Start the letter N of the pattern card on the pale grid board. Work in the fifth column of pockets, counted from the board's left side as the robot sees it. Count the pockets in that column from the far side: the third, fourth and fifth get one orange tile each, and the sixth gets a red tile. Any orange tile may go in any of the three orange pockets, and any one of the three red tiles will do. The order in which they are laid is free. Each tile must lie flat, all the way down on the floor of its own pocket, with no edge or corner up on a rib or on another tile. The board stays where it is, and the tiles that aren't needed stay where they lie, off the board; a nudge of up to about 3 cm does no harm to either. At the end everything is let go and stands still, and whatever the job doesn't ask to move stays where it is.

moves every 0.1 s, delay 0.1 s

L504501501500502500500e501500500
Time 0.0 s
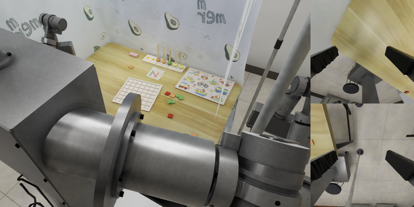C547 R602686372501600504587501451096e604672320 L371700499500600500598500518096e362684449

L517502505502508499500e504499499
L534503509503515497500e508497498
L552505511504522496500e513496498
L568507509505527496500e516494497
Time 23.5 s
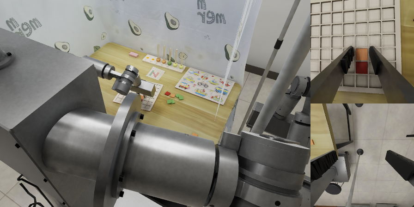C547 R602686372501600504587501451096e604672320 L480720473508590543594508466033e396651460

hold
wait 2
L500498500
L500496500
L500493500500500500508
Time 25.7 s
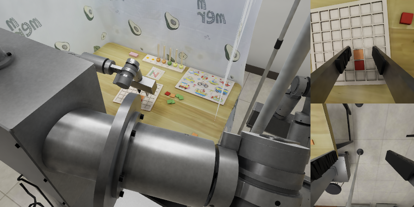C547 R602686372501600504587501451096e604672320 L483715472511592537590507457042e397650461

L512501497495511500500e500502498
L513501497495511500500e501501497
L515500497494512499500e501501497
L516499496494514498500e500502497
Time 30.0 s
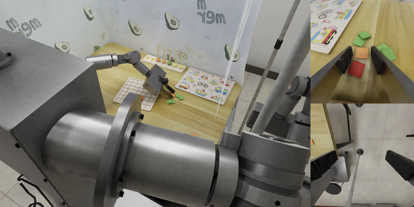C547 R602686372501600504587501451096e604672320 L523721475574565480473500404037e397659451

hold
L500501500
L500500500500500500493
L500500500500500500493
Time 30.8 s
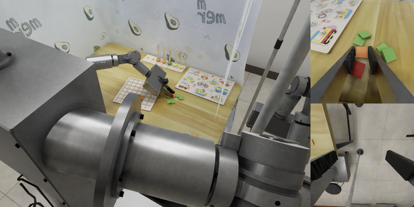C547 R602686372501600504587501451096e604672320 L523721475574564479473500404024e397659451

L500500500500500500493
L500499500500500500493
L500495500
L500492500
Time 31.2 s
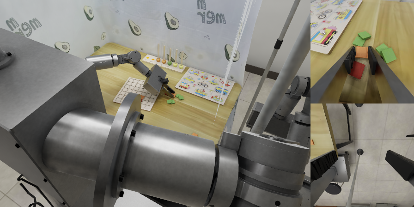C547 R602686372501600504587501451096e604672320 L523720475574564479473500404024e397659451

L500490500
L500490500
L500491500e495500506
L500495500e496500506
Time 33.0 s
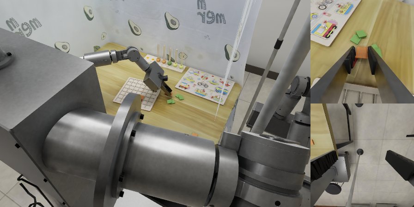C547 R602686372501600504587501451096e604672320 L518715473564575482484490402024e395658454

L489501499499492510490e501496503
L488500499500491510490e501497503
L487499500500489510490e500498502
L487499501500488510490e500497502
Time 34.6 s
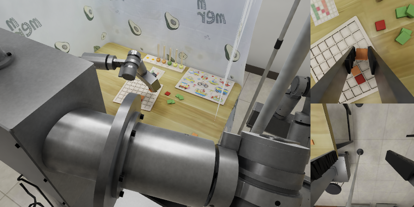C547 R602686372501600504587501451096e604672320 L493712477523591533568509427024e396653458

L488492505508485497490e500499502
L489491504508486496490e500498501
L489491503508487496490e500498501
L490492503507488496490e501498501
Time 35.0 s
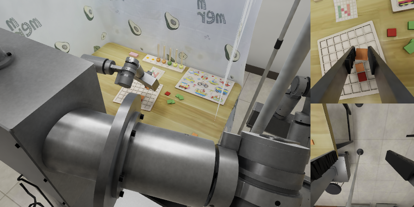C547 R602686372501600504587501451096e604672320 L488708479518586548582514445024e396653459

L491492503506489495490e500499501
L492492502506490495490e500499501
L493493501506491495490e500499501
L494493501505493495490e500499501
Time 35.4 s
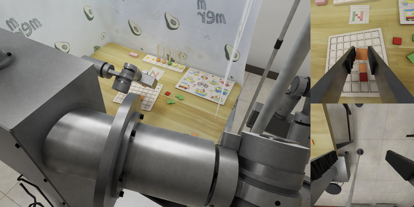C547 R602686372501600504587501451096e604672320 L484705480515579559591512461024e397652459

L495494501504494496490e500500501
L496496501503495497490e500499500
L498497500503497497490e500500500
L499498500502498498490e500500500
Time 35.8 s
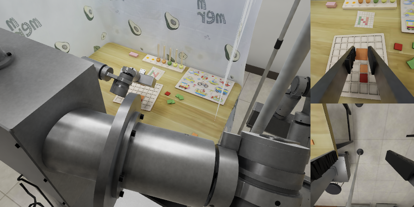C547 R602686372501600504587501451096e604672320 L482702481514575564595509469024e397652459

Le500500500
hold
hold
hold
hold
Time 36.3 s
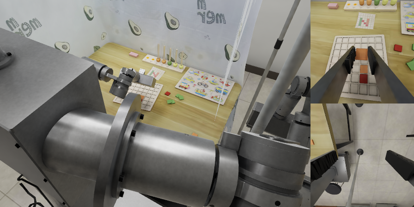C547 R602686372501600504587501451096e604672320 L482702481514574565595508470023e397652459

L500504500
L500508500
L500510500
L500511500
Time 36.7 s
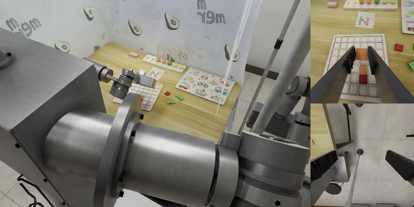C547 R602686372501600504587501451096e604672320 L482704481514574565595508470023e396652459

L499510500
L499510499
L500506500
L500505500
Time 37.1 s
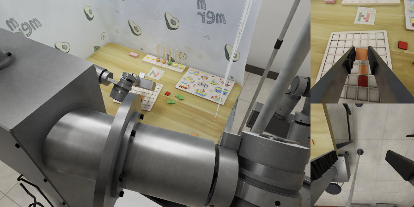C547 R602686372501600504587501451096e604672320 L482708481514574566595508470023e396654458

L500507500
L500507500
L500506500
L500505500
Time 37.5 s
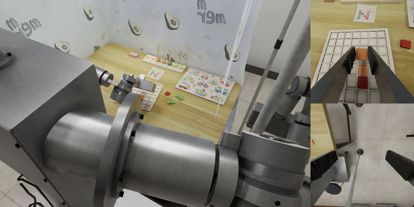C547 R602686372501600504587501451096e604672320 L482711481514574566595508470023e396655457

L500505500
L500505500
L500504500
L500504500
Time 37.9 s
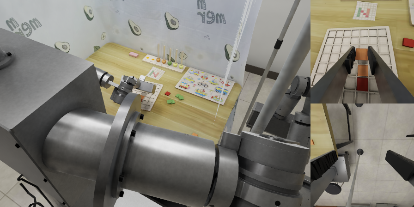C547 R602686372501600504587501451096e604672320 L482713481514574566595508470023e395655457

L500504500
L500503500
L500503500500499500490
L500503499
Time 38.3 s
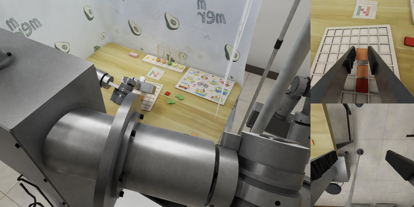C547 R602686372501600504587501451096e604672320 L482714481514574566595508470023e395656456

L500502499
L500502500
L500502500
L499502500
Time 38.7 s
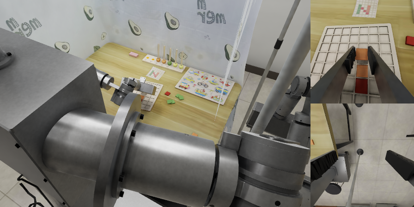C547 R602686372501600504587501451096e604672320 L482715481514574566595508471023e396656455

L500502500
L500503500
L500503500
L500502500
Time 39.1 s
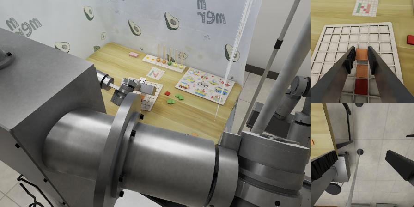C547 R602686372501600504587501451096e604672320 L482716481514574566595508471023e395656455

L500502500
L500502500
hold
hold
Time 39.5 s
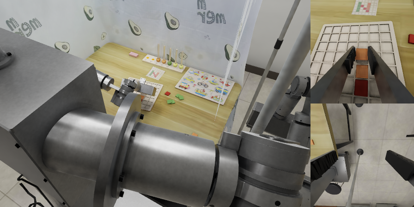C547 R602686372501600504587501451096e604672320 L482717481514574566595508471023e395657455

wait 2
L499501498
L499502497
L499502497
L499501497500501500490
hold
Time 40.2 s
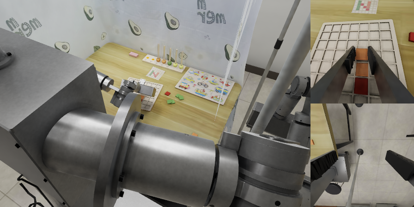C547 R602686372501600504587501451096e604672320 L482718480514574566595508471023e395657455

L499501500
L499502500
L500503500
L500503500
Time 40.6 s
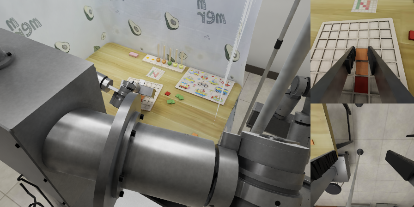C547 R602686372501600504587501451096e604672320 L482718479514574566595508470023e395657455

hold
L500501500
L500502500
hold
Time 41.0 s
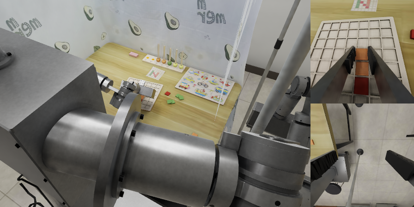C547 R602686372501600504587501451096e604672320 L482719479514574566595508470023e395658454

L501501500
L502500501
hold
L502500501
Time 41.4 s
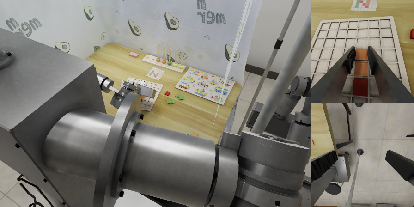C547 R602686372501600504587501451096e604672320 L482720479514574566595508470023e395658454

L502500501
hold
hold
hold
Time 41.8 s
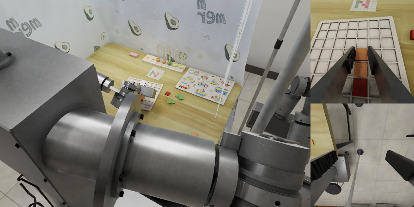C547 R602686372501600504587501451096e604672320 L483720480514574566595508470023e395657454

hold
hold
L500500500500500500514
L500500500500500500511
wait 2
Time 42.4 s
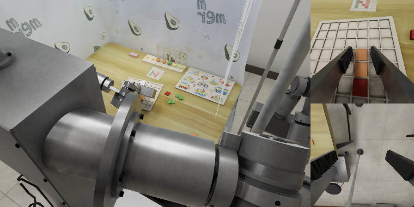C547 R602686372501600504587501451096e604672320 L483720480514574566595508470035e395657454

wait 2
L500498500
L500496500
L500493500500500500508
L500490500500500500508
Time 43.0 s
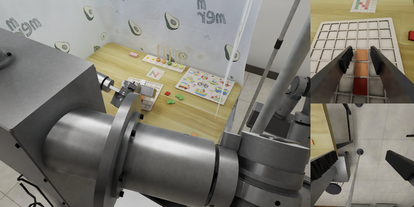C547 R602686372501600504587501451096e604672320 L483718480514574566595508470037e396657454

L501491501
L501493501
L500496500
L500498500
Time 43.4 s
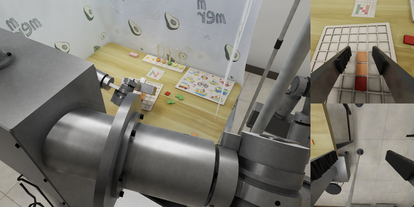C547 R602686372501600504587501451096e604672320 L483715480514574566595508470042e396656455

hold
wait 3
L503500497499501500500e500501498
L511500488498505500500e500505493
L521500477496511499500e499510487
